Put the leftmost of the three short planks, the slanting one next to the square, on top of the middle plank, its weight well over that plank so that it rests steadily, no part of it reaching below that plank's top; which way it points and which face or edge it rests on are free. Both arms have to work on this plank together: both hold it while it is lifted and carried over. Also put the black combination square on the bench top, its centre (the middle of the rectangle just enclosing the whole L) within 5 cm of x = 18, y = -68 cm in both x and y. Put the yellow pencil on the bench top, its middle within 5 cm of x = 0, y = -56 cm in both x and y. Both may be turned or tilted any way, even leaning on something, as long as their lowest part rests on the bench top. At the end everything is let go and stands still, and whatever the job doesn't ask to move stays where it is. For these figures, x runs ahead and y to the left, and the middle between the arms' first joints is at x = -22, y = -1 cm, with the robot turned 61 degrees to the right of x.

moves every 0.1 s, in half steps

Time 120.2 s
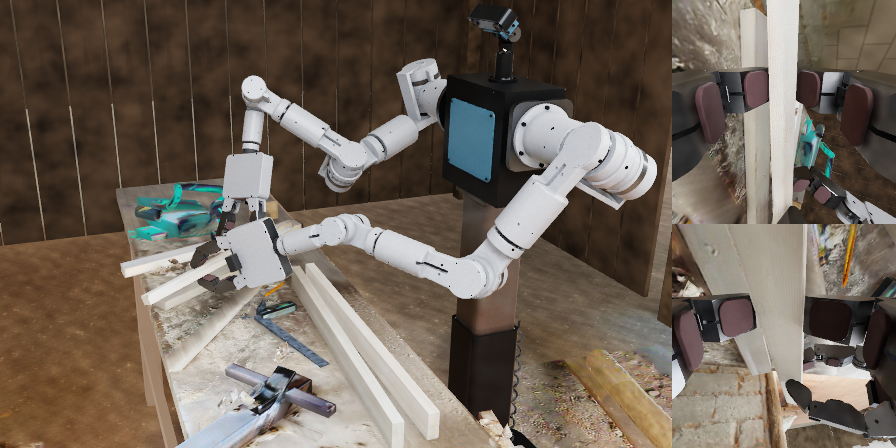C520 R434697732489589456573477436015e512635753 L411696700421542545465409524022e573663617

R483506579497506501490 L479502584497506501500e462458540
R483508570 L479498575497506503500
R486510563499504502490 L482502568497506501500
R491514550e491502514 L485508554
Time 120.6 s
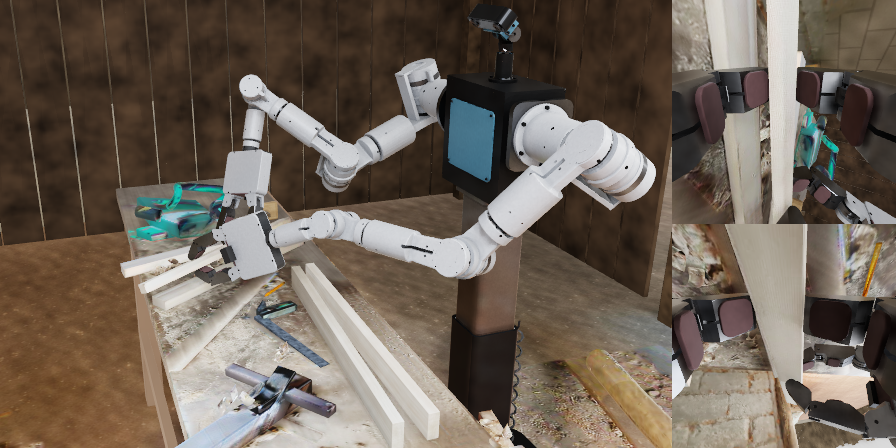C520 R431698746487588455571477434015e508637760 L407697715423542547466410526022e566655625

R493518538499502502490e495500509 L488516540499504502500
R496522522 L494518530
R497526514 L495522513
R499518508 L498516506
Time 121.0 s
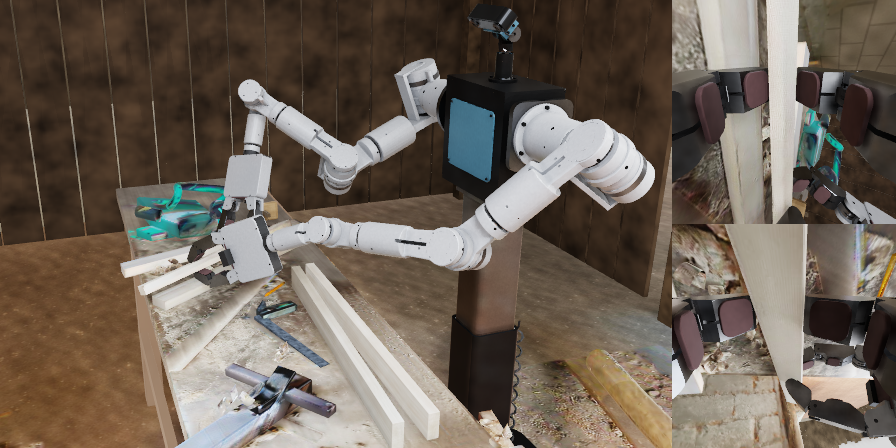C520 R430703751486588455570477433015e507638761 L405701720423542548467409526022e563651627

R502506501 L500506500
hold
hold
R500508500 L500506500498500499500
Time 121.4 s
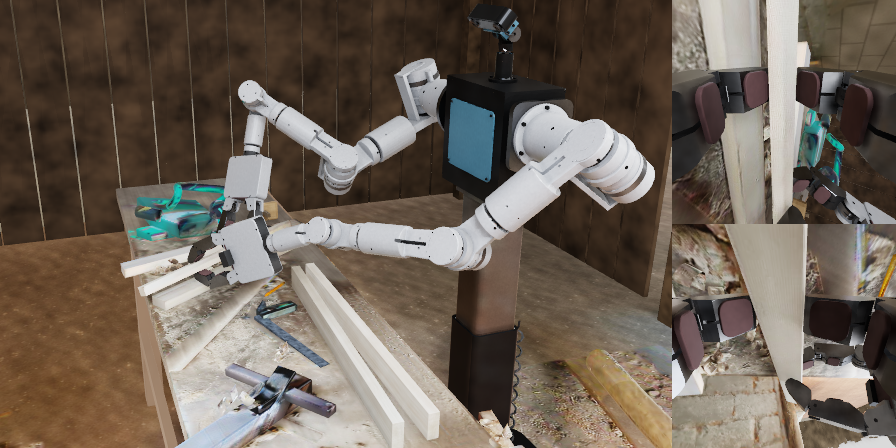C520 R430703751486588455570476433015e508639761 L405702720423542548467409526022e563650627

R502514501 L502512501496502499500
R502514501 L502512501
R503512499 L500510500
R500508500 L502508501
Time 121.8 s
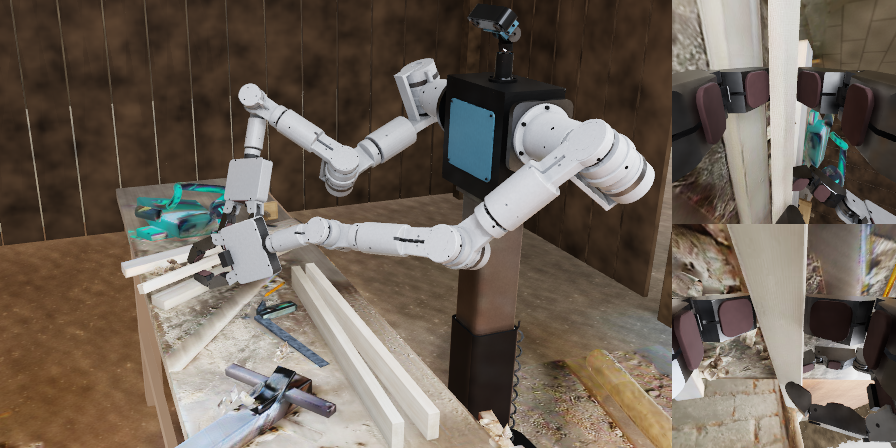C520 R430705751486588454570476433015e508640761 L405702720424542548468410529022e562649627

R500506500e500492494 L500506500
Re501490492 L500506500500498500514
L501508498500498500514
L506504496500500500510
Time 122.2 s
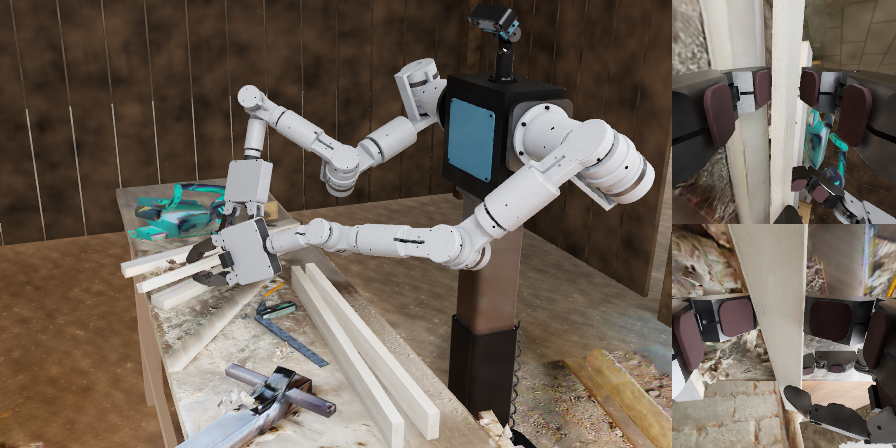C520 R430706752486588455570477433015e508639760 L405703721423542548468410528037e563650627

L511500493500500500506
L520494486
L529488478
R500504500504500506490 L540482470
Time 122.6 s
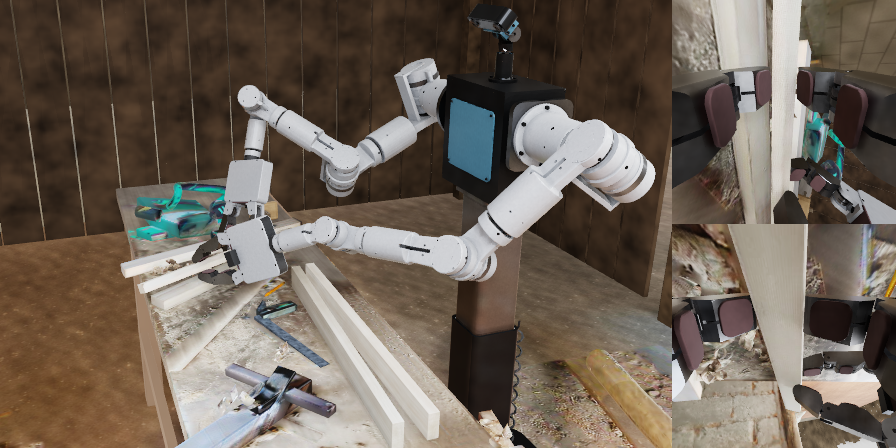C520 R431707751485588455571478433015e510640759 L410700718423542548469409528039e566654620

R500510500510500512490 L549476464500502500505e539550457
R503510497517500519490 L544480448496504499500e532536446
R506508496520500526490 L539482433497506497500
R507508492518500526490 L541480415491510497500
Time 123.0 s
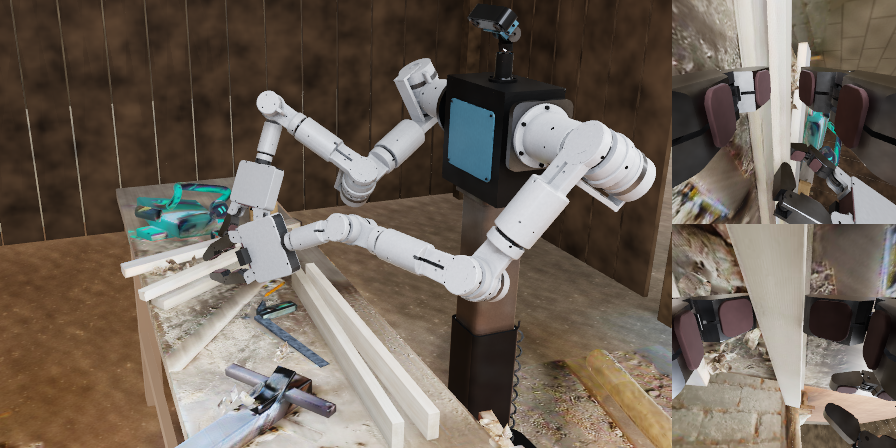C520 R430709751471590466572497431015e523647752 L420696707426544551468411531041e571659605

R509510493517500523490e586562484 L543476403489510496500e515492405
R506508496513498517490e567558503 L547472393489510496500e525496411
R508512501510498512490 L550472388491510495500
R504500501506500506491 L556468380489512496500
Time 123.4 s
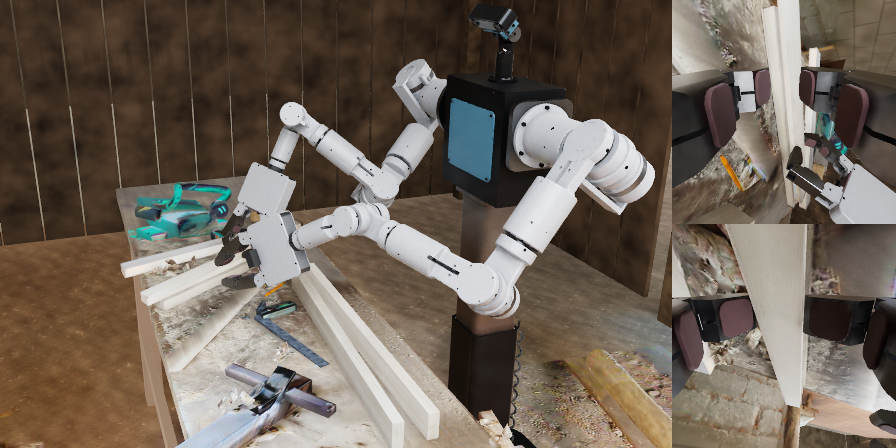C520 R431710751461588474572512432015e535656751 L432690686432551553468415541041e574654584

R506496500 L555466375486514497500e530468404
R506488502500502500531e493516519 L553468375486514497500e534474423
R507482505500502500531e490518522 L558464380489512494500
R509476512500500500540 L555464382489512496500
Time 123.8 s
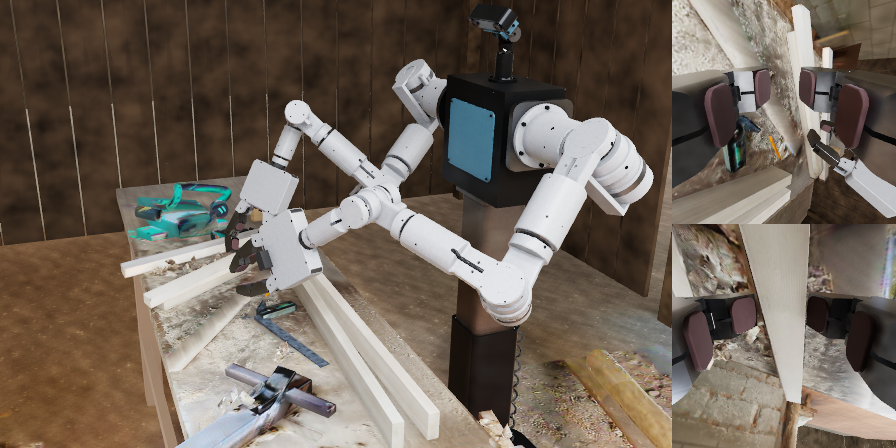C520 R433707751461588474573513433049e535658752 L444684661440558555470420552041e580645564

R513466511500500500525 L552464378488512498500
R515460512499502502512 L549470386489510496500e533450437
R517458510 L547468393489510496500e529456449
R519452513 L541472409491508497500
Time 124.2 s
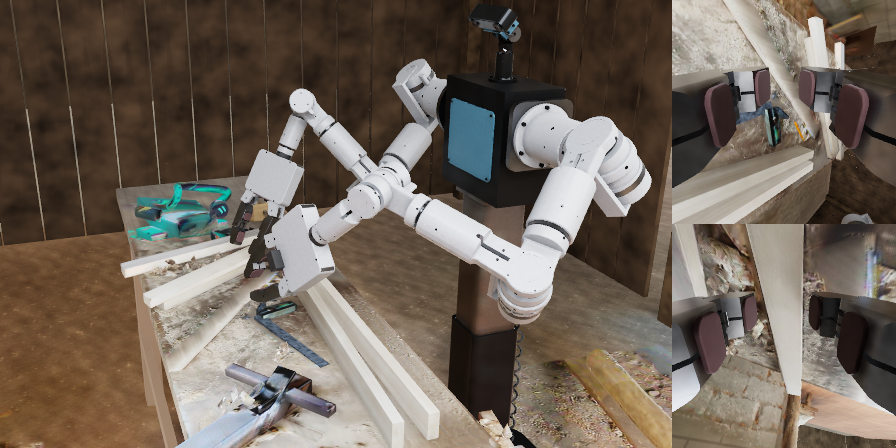C520 R437699754461588475572513432067e533656752 L455678638447564555473426561041e587634551

R521446514e467488509 L536476417492506497500
R517466489496502501500e490500505 L530482434492506497500
R513488469495504502500 L523484447494506498500
R519496452493504502500 L512492472
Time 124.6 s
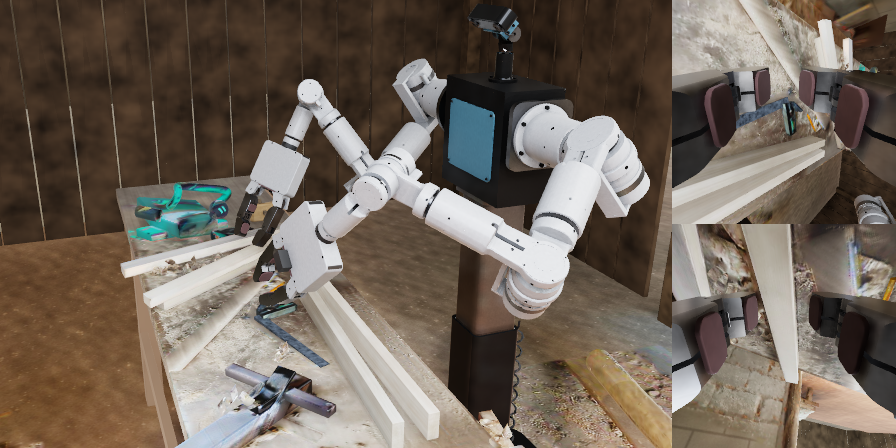C520 R440693751459587473571512431065e532655751 L461675626451568554475429566041e590628546

R524498445491502501500 L501498490
R526496439491504501500
R527496435493504502500
R528498434493504502500
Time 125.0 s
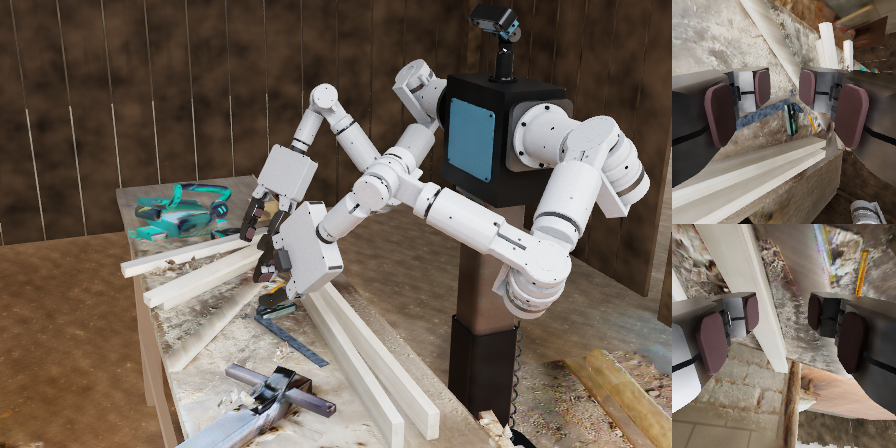C520 R446692738457585469569508428064e540659751 L461674625450568554475429566041e591628545

R528500434493504502500
R530502428493504502500
R533504425493504502500
R537508415493502502500
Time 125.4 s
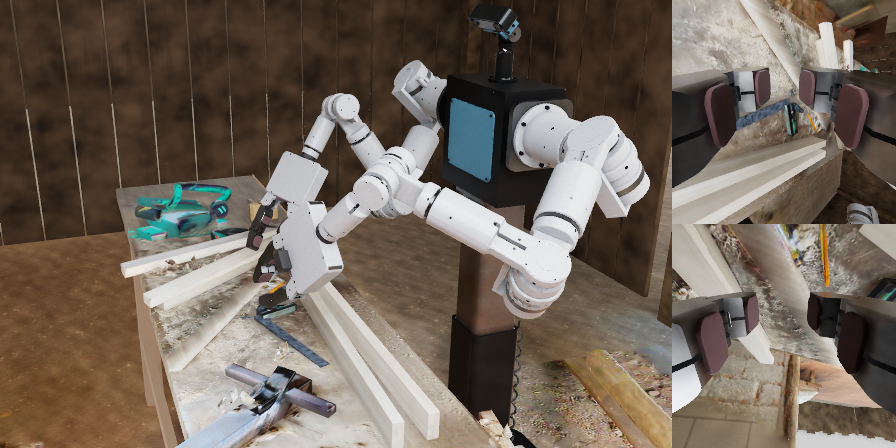C520 R452692722455582466566505425065e549666753 L461674625450568554475429566041e591628545

R541514402493502502500
R546520395493502502500
R550524390493502502500
R545524397496502501500
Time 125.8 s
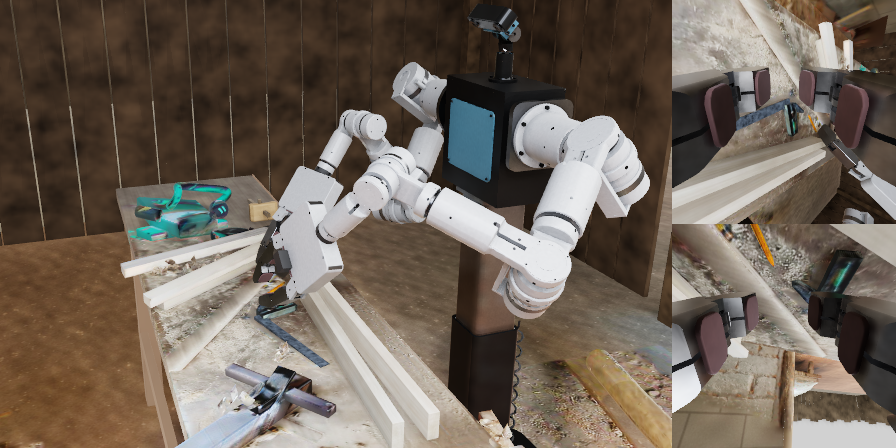C520 R460695699452579462564502423066e558672757 L461674625450568554475429566041e591628545

R543524405496502501500
R534518423
R528514440496500499500 Le505490493
R513506469 Le504490495
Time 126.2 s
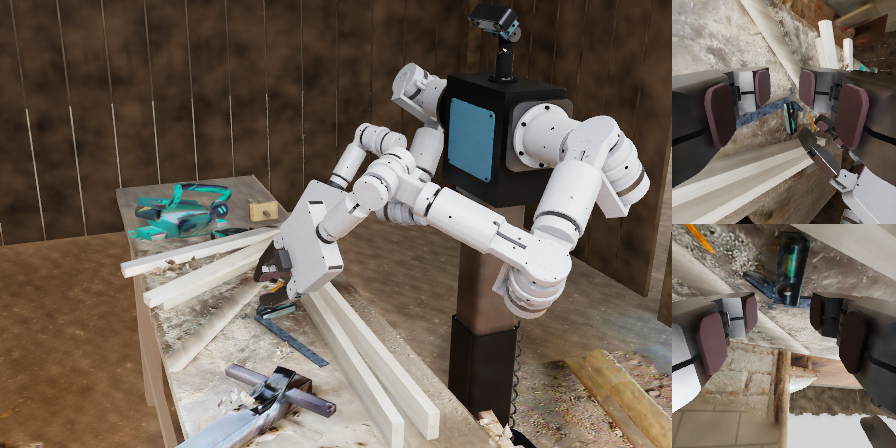C520 R467699684450577461563501422067e562675759 L462674626451568555475429566041e591627545

R505504493
hold
hold
hold
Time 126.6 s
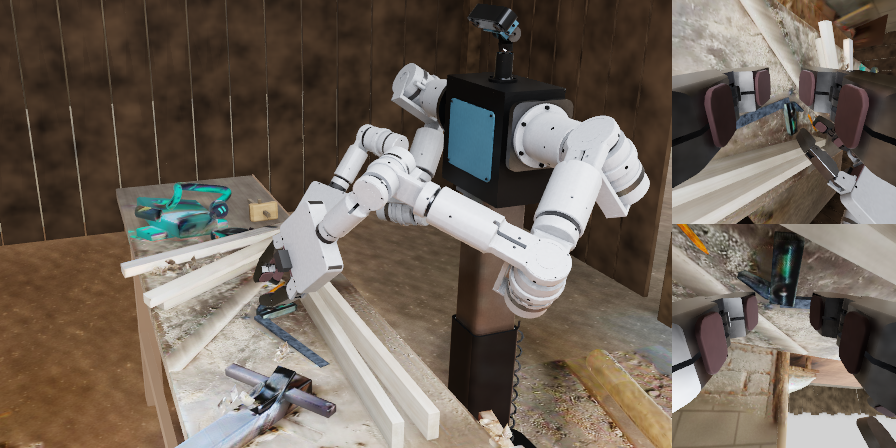C520 R467699683450577460563501422065e562675759 L462675625451568554475429566041e591627545

hold
hold
hold
hold
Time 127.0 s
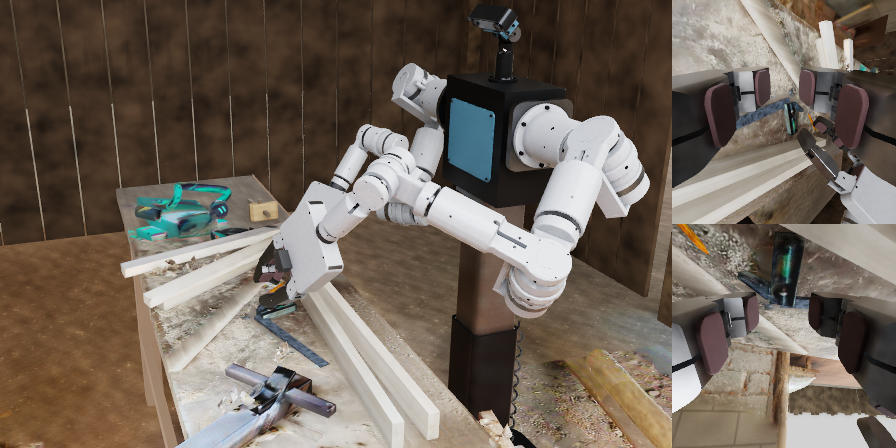C520 R467699684450577460563501422064e562675759 L462675625451568554475429566041e591627545

hold
hold
hold
hold
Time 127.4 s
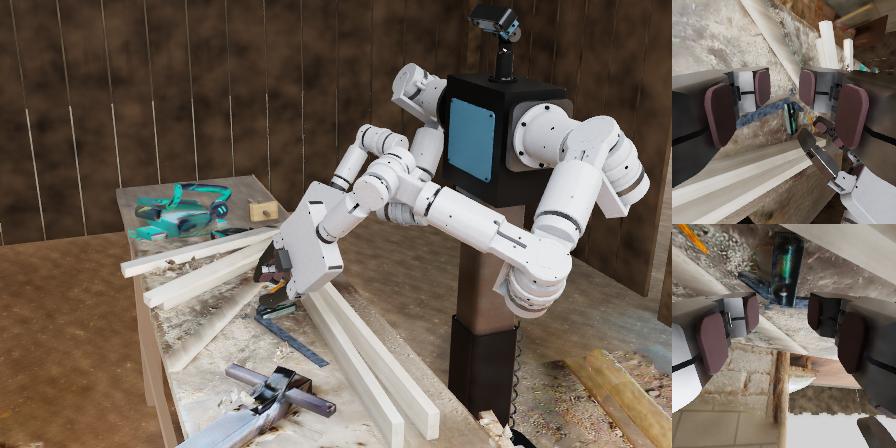C520 R467699684450577460563501422065e562675759 L462675625451568554475429566041e591627545

hold
hold
hold
hold
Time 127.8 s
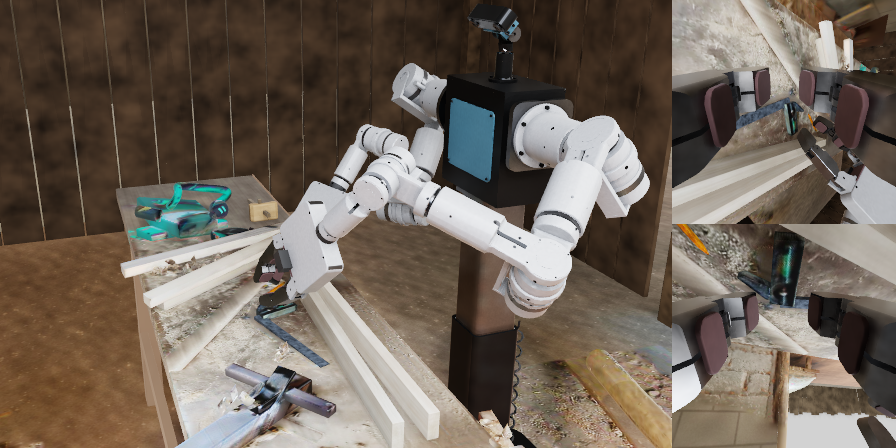C520 R467699684450577460563501422066e562675759 L462675625451568554475429566041e591627545

hold
hold
hold
hold
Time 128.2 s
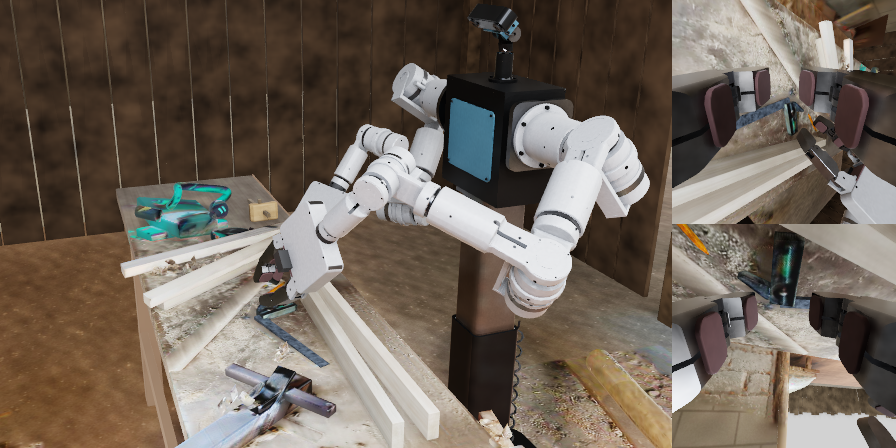C520 R467699684450577460563501422067e562675759 L462675625451568554475429566041e591627545

hold
hold
hold
hold
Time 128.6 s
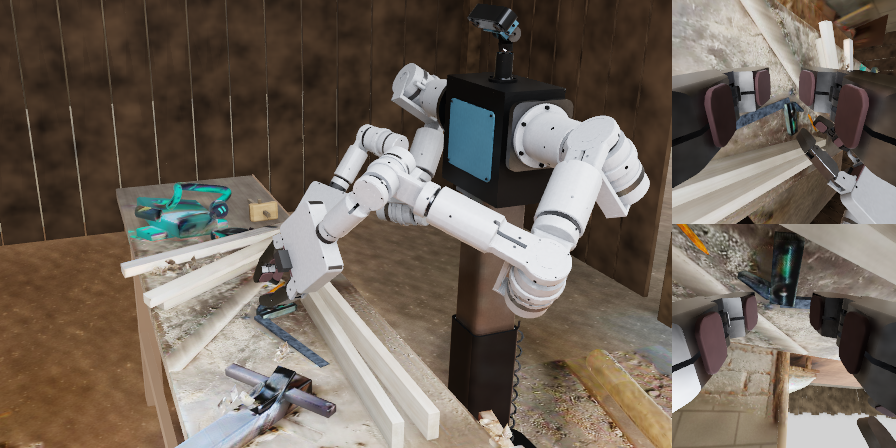C520 R467699684450577460563501422067e562675759 L462675625451568554475429566041e591627545

hold
hold
hold
hold
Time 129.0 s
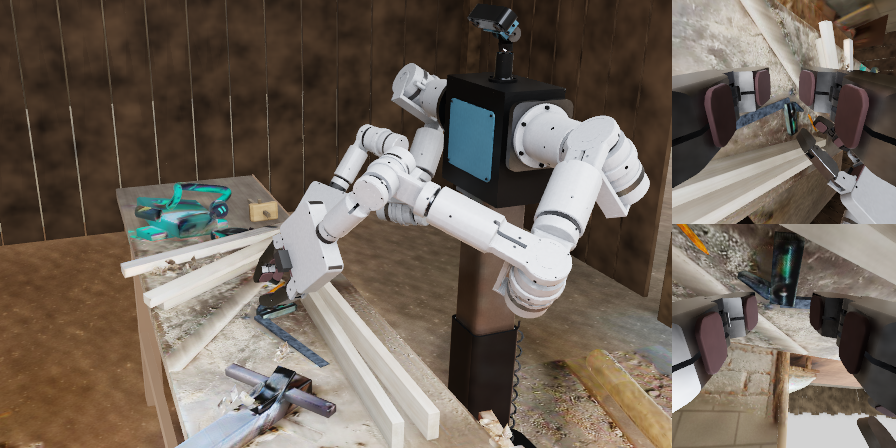C520 R467699684450577460563501422065e562675759 L462675625451568554475429566041e591627545

hold
hold
hold
hold
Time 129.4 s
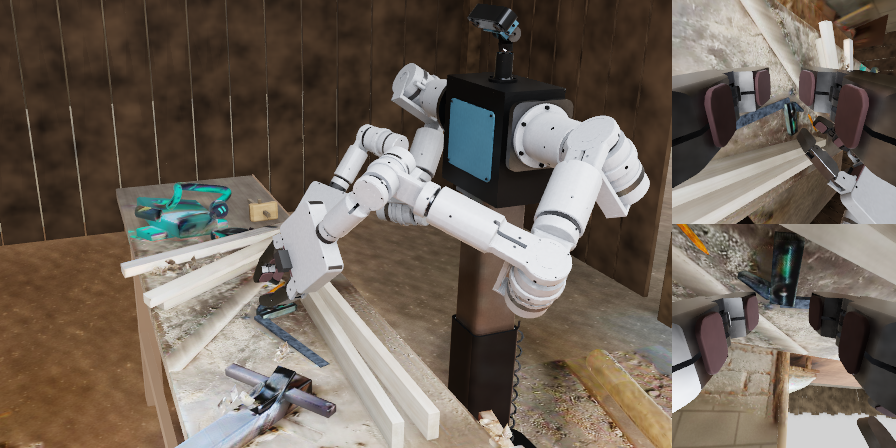C520 R467699684450577460563501422065e562675759 L462675625451568554475429566041e591627545

hold
hold
hold
hold
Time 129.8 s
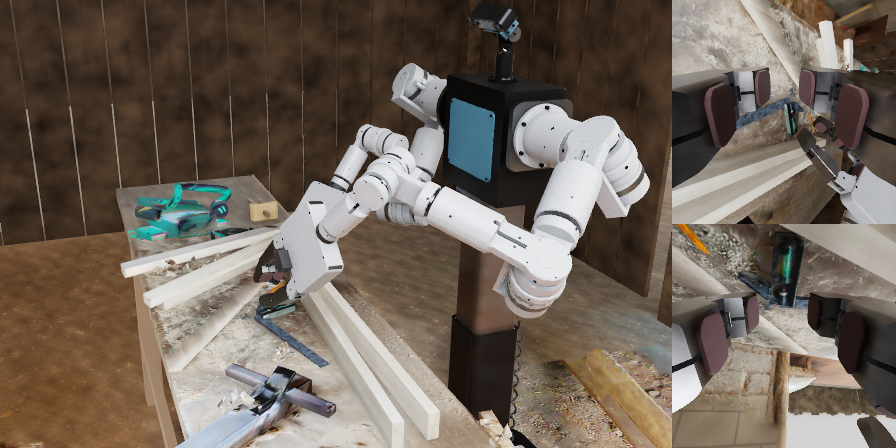C520 R467699684450577460563501422065e562675759 L462675625451568554475429566041e591627545

hold
hold
hold
hold
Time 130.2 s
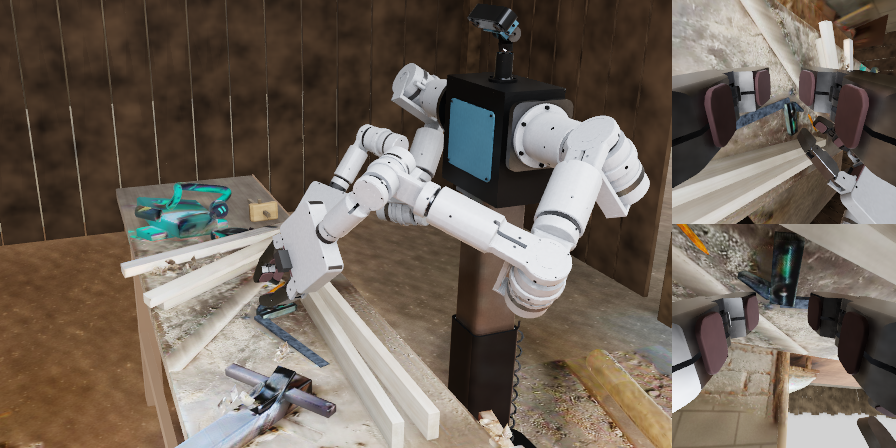C520 R467699684450577460563501422066e562675759 L462675625451568554475429566041e591627545

hold
hold
hold
hold
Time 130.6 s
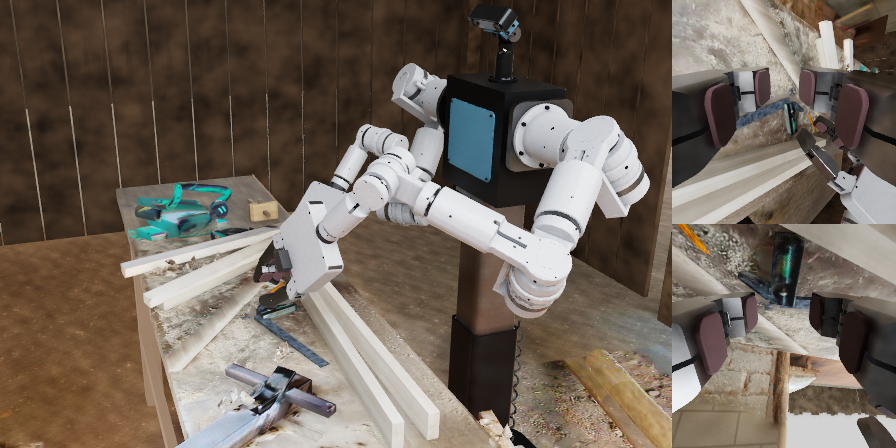C520 R467699684450577461563501422067e562675759 L462675625451568554475429566041e591627545

hold
hold
hold
hold
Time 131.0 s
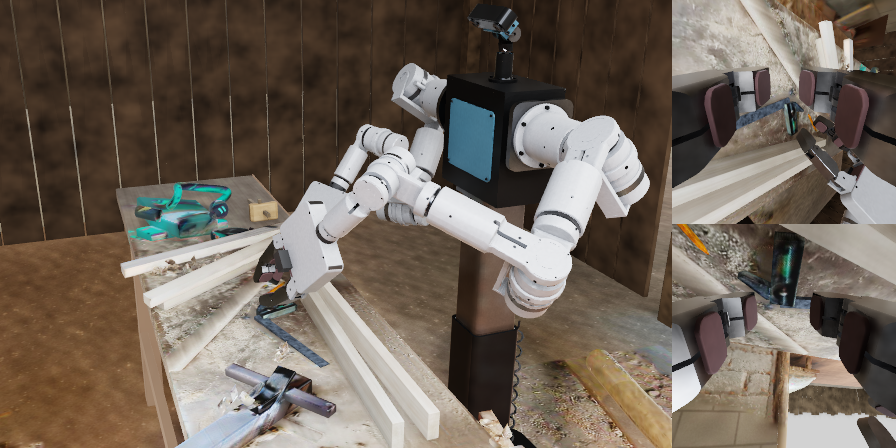C520 R467699684450577461563501422067e562675759 L462675625451568554475429566041e591627545

hold
hold
hold
hold
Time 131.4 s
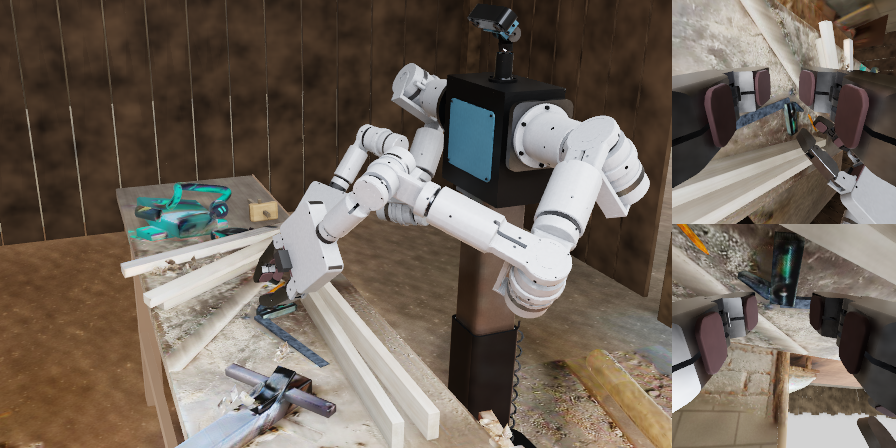C520 R467699684450577461563501422066e562675759 L462675625451568554475429566041e591627545

hold
hold
hold
hold
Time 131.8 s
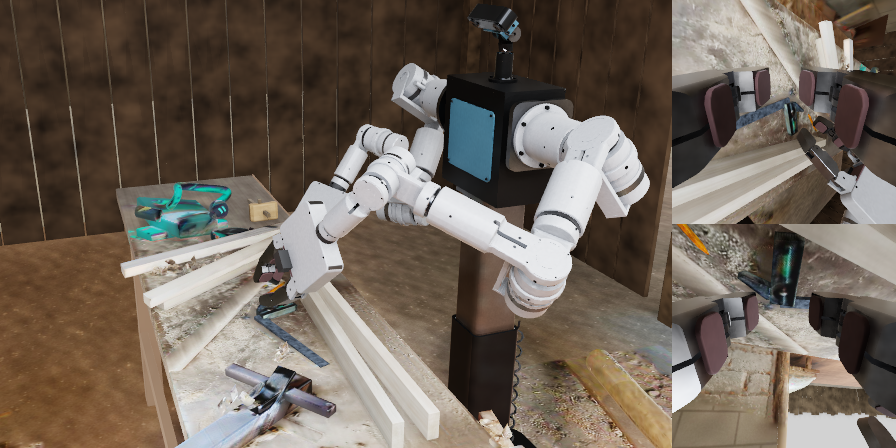C520 R467699684450577461563501422065e562675759 L462675625451568554475429566041e591627545

hold
hold
hold
hold
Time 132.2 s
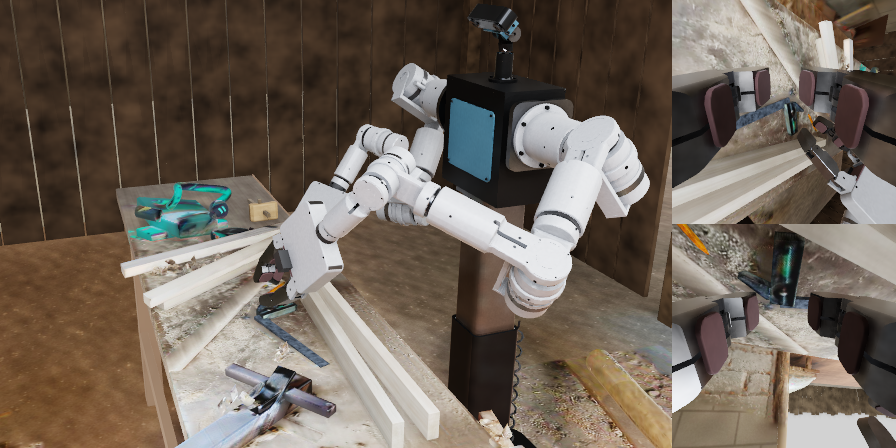C520 R467699684450577461563501422065e562675759 L462675625451568554475429566041e591627545

hold
hold
hold
hold
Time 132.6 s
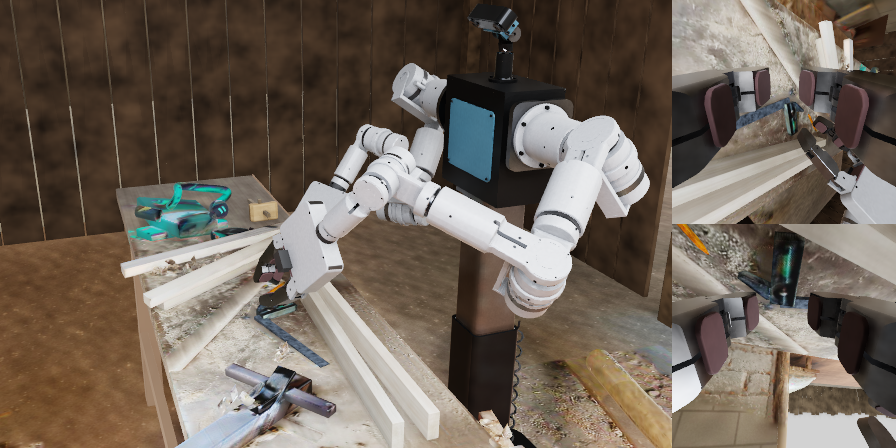C520 R467699684450577461563501422066e562675759 L462675625451568554475429566041e591627545

hold
hold
hold
hold
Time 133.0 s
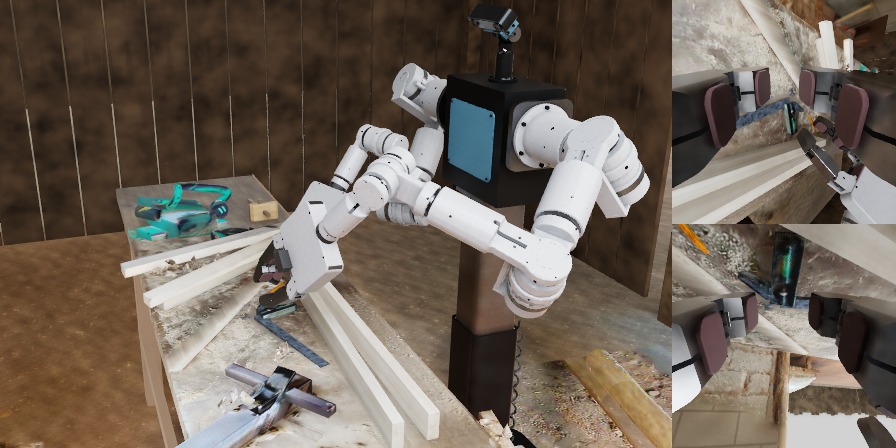C520 R467699684450577461563501422067e562675759 L462675625451568554475429566041e591627545

hold
hold
hold
hold
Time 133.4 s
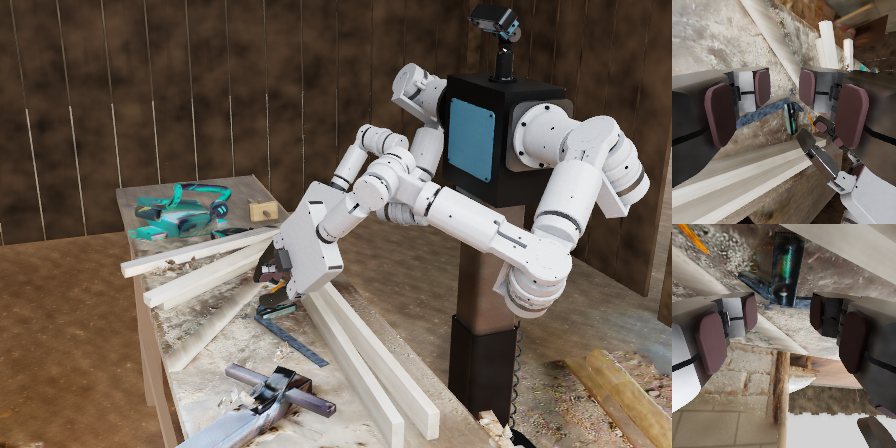C520 R467699684450577461563501422067e562675759 L462675625451568554475429566041e591627545

hold
hold
hold
hold
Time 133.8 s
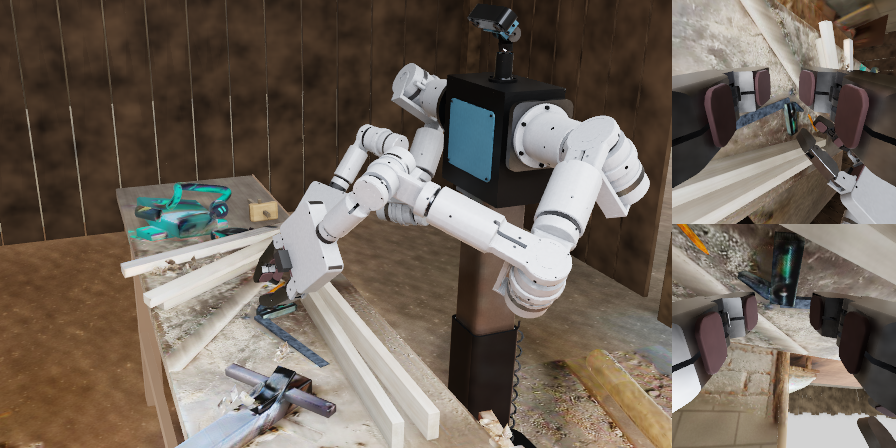C520 R467699684450577461563501422066e562675759 L462675625451568554475429566041e591627545

hold
hold
hold
hold
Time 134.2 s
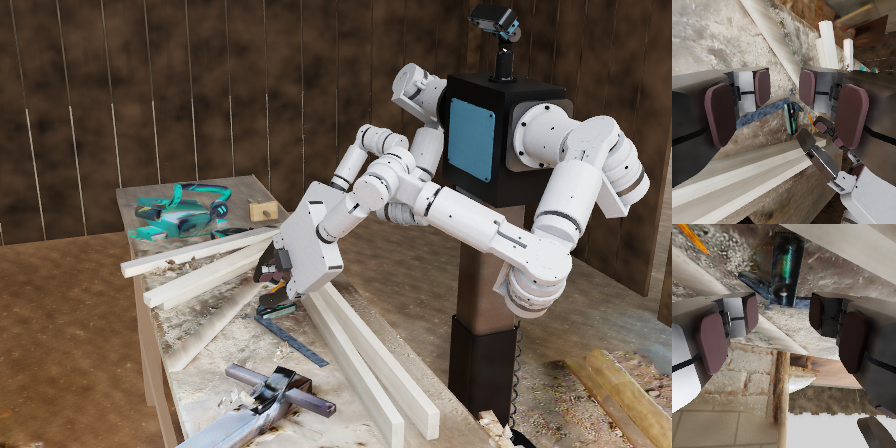C520 R467699684450577461563501422065e562675759 L462675625451568554475429566041e591627545

hold
hold
hold
hold
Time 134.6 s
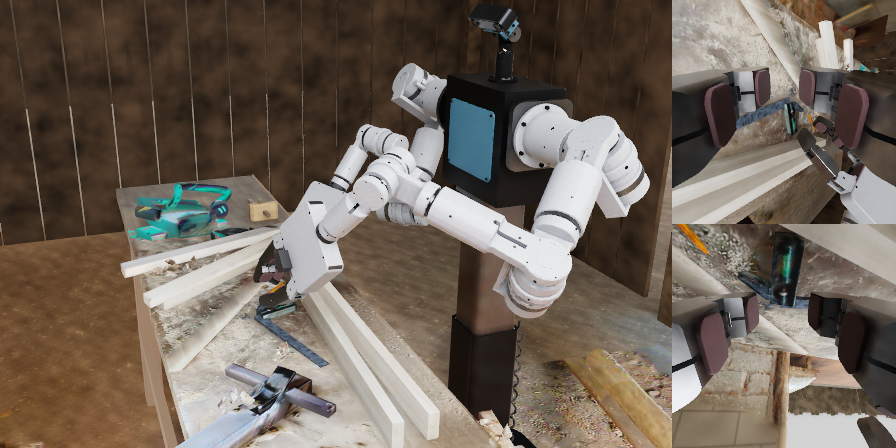C520 R467699684450577461563501422064e562675759 L462675625451568554475429566041e591627545

hold
hold
hold
hold
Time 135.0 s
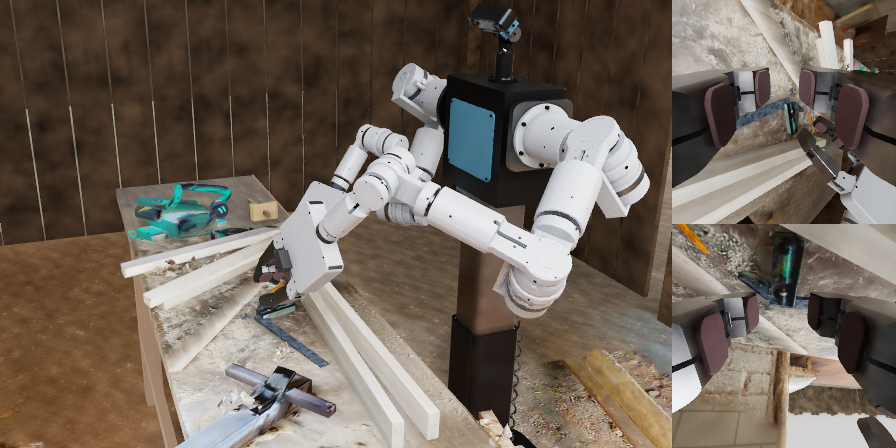C520 R467699684450577461563501422065e562675759 L462675625451568554475429566041e591627545

hold
hold
hold
hold
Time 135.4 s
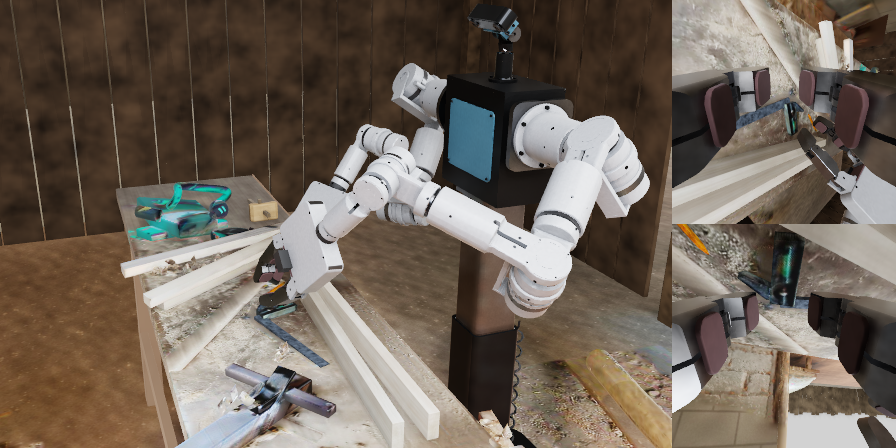C520 R467699684450577461563501422066e562675759 L462675625451568554475429566041e591627545

hold
hold
hold
R500500500500500500500
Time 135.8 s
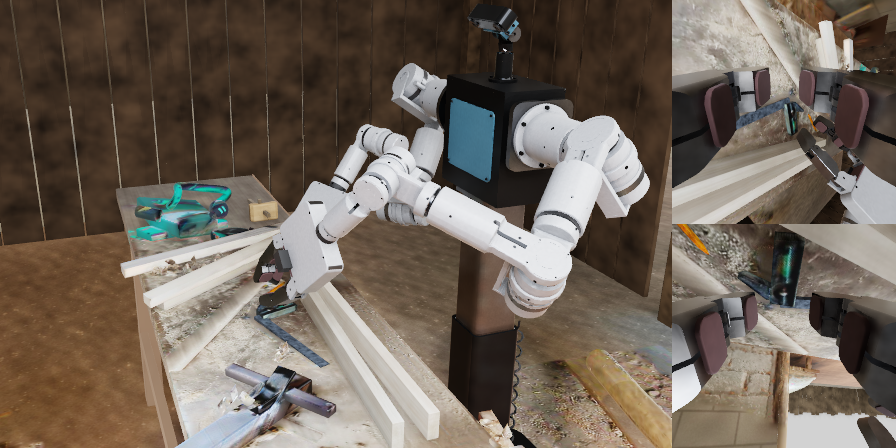C520 R467699684450577461563501422067e562675759 L462675625451568554475429566041e591627545

hold
hold
hold
hold
